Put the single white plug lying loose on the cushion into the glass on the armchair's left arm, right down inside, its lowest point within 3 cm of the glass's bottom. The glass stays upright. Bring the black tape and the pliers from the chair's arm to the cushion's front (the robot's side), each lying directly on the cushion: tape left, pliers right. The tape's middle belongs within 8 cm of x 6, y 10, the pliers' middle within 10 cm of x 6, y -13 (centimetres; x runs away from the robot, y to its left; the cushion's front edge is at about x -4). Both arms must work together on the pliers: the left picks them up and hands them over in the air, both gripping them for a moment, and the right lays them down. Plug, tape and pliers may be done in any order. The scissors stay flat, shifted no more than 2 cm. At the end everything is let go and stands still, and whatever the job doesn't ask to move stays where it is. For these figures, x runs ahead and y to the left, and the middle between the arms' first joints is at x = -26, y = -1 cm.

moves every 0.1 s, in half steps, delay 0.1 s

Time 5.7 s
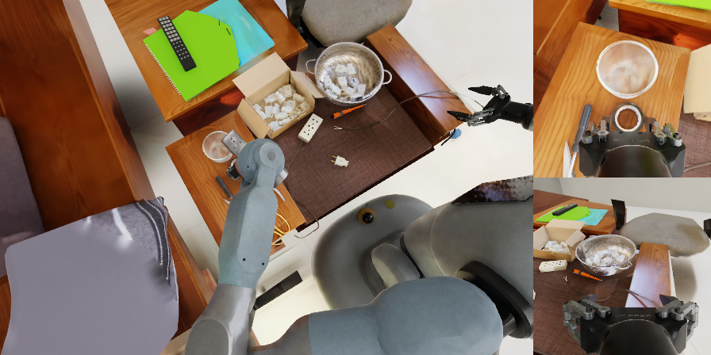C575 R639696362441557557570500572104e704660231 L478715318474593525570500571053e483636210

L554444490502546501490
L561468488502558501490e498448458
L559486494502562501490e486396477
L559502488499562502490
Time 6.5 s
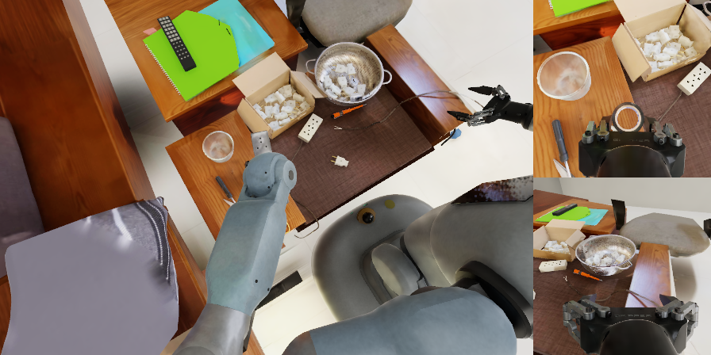C575 R639696362441557557570500572104e704660231 L499708318495592539599499513053e479609206

L569506459494594504490e503418519
L565508464495584502490e501442529
L556508480497568501490
L555516488497562501490
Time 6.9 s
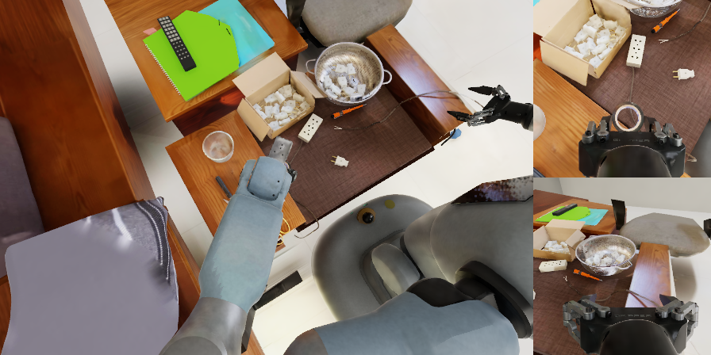C575 R639696362441557557570500572104e704660231 L514709313517592534589500454053e479594212

L560522490499562502490
L568538487499562502490
L577554480498562499490
L581572477496556498490
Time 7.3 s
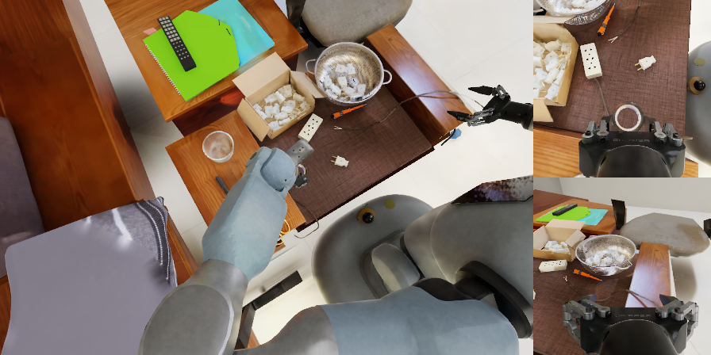C575 R639696362441557557570500572104e704660231 L527714311530592524559502419053e479590226

L578584478496548500490
L566582482497538501490
L551574486498530499490e505550567
L525558491498514499490e500548532
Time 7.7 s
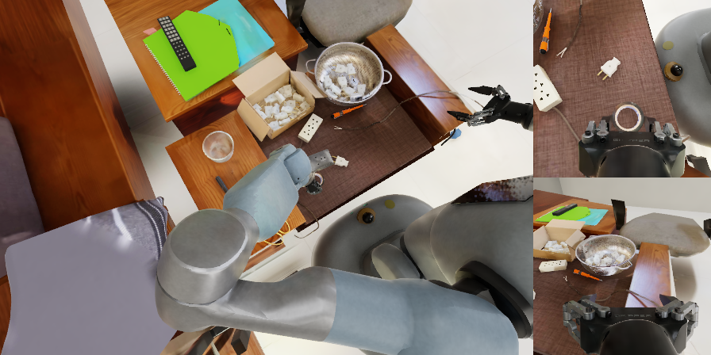C575 R639696362441557557570500572104e704660231 L541729308535593512530501405053e480593246

L510542496
L500530500
L500524500
L500512500500500500517
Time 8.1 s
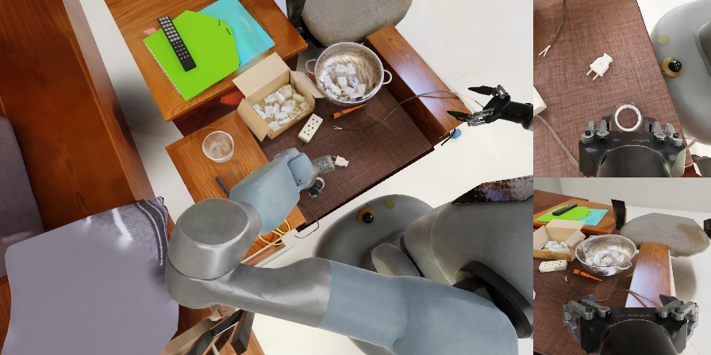C575 R639696362441557557570500572104e704660231 L544737307536593510527500404053e480600250

L500504500500500500517
L502500501500502500515
L502502501500502500505
hold
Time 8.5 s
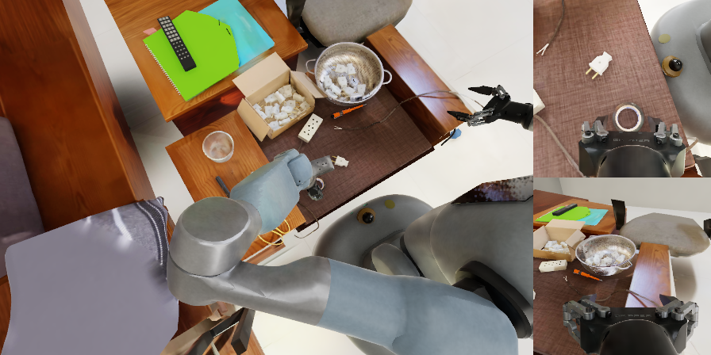C575 R639696362441557557570500572104e704660231 L544738307536593510526500404069e480600251

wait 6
L501472503
L504444506501504503500
L524432531502522516494
L544438551502538527494
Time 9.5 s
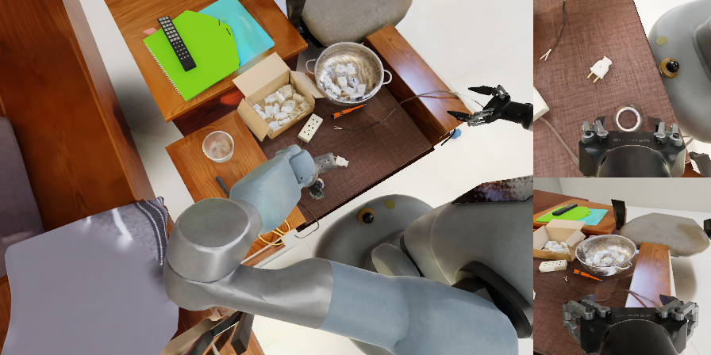C575 R639696362441557557570500572104e704660231 L544732308534594508523500403068e482597253

L560454564505548530489e557462619
L558472565503548534492e575470628
L559482561502546533489
L553484565502546531493
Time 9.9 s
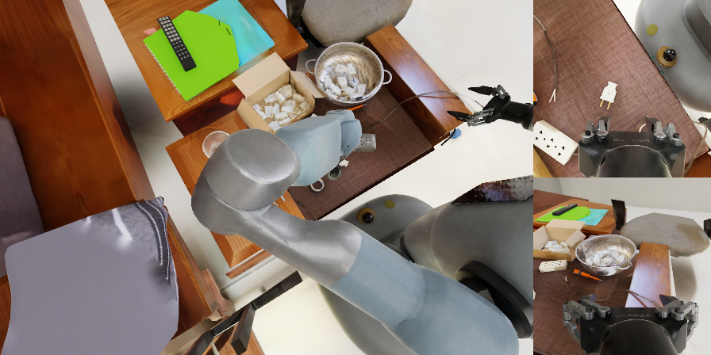C575 R639696362441557557570500572104e704660231 L555725319513599501490502401057e493589275

L535488551504534523493
L525490540504524517500
L507494520501510509500
L503496510
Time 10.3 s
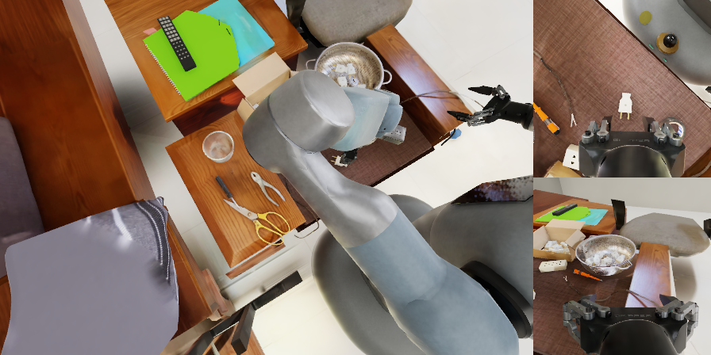C575 R639696362441557557570500572104e704660231 L563723328499600501468501405049e509585291

L494498504
L497498501
L497498501
L497498501
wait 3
L502524496499502502500
L506546496499506502500
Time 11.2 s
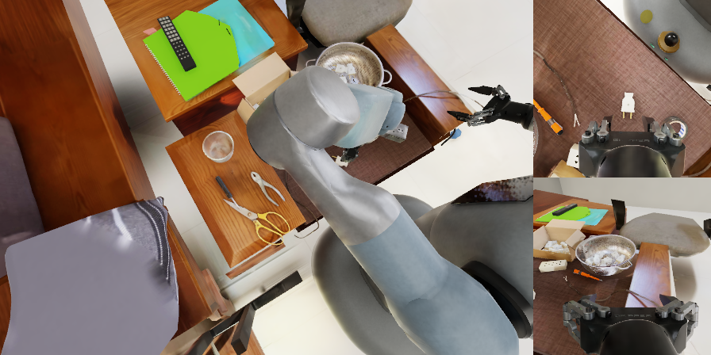C575 R639696362441557557570500572104e704660231 L563723329498600501467501405049e510585292

L507542492
L505534493e491542505
L505532498502502501500e488544502
L509534493
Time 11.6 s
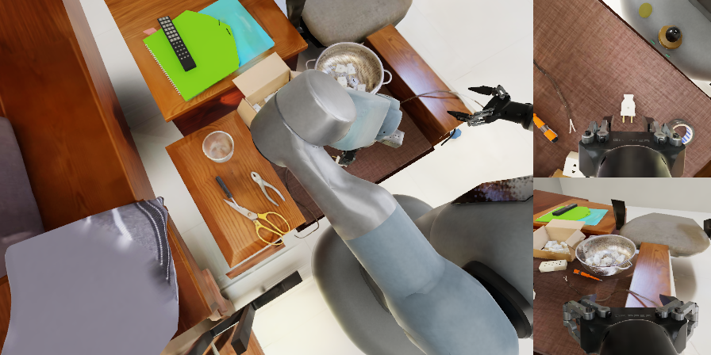C575 R639696362441557557570500572104e704660231 L563730328497600502465500406049e511591294

L508528497
L504516500
L503514499
L503514499e491526496
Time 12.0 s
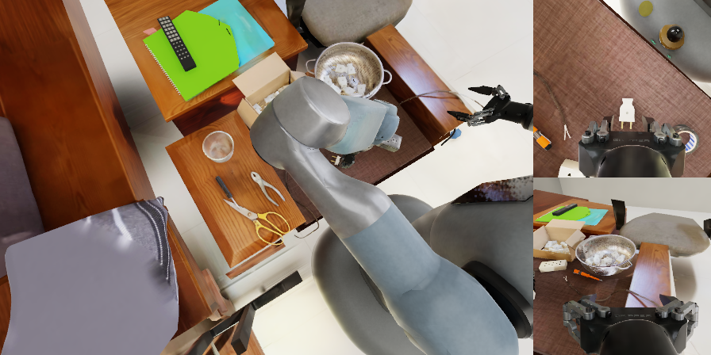C575 R639696362441557557570500572104e704660231 L564735328497600502465500406049e510596295

L503516499e489530495
L505516498
L504514500
L503514499
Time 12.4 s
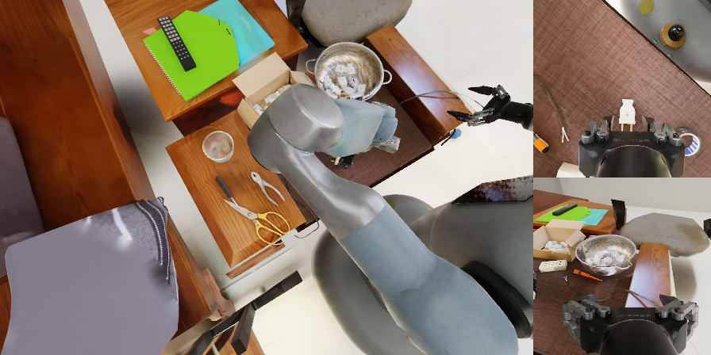C575 R639696362441557557570500572104e704660231 L564737328497600502465500406049e509599295

L503510499
L503506499498502499460e494516498
L503504499500502500460e493514495
L504502500501500498462
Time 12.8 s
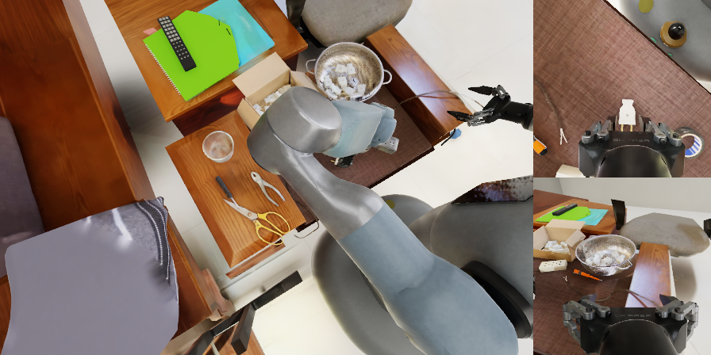C575 R639696362441557557570500572104e704660231 L563738328496600501464500407030e508601295

L504502500500502500479
L505502498498502499479
L503500499500500500479
hold
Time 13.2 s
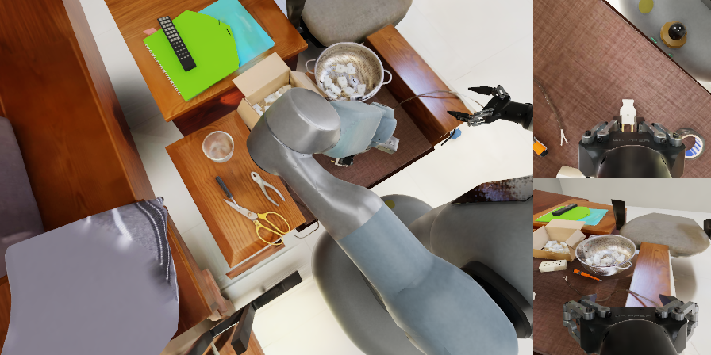C575 R639696362441557557570500572104e704660231 L564739328497600501464500407021e508602295

hold
hold
hold
L501476498
L501450498
